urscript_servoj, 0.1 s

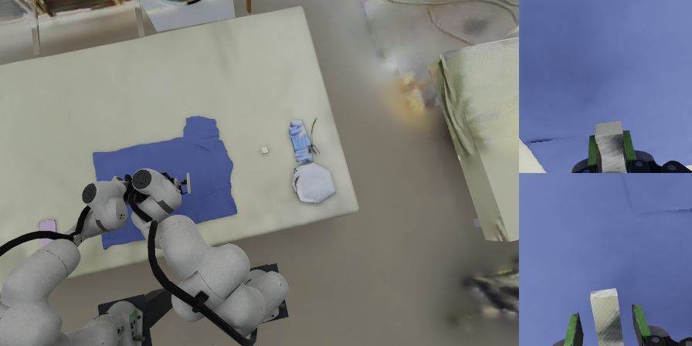R joints 31 16 -1 -123 0 139 121, 492 -32 118, 0 0 -100, -100 1 0, 48. L joints 3 15 -28 -132 -28 151 -88, 492 33 116, 0 -38 -93, 100 0 0, 22. Camera 257 -378 1449, 17 -4 -98, -22 -98 0
servoj([0.5350, 0.2831, -0.0194, -2.1545, 0.0017, 2.4339, 2.1128]) # right
rq_move(116) # right
servoj([0.0605, 0.2682, -0.4947, -2.3007, -0.4806, 2.6435, -1.5399]) # left
rq_move(191) # left

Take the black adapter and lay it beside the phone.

servoj([0.5072, 0.2408, -0.0305, -2.1862, 0.0098, 2.4224, 2.0648]) # right
rq_move(118) # right
servoj([0.0744, 0.2526, -0.4921, -2.3137, -0.4949, 2.6333, -1.5136]) # left
rq_move(230) # left
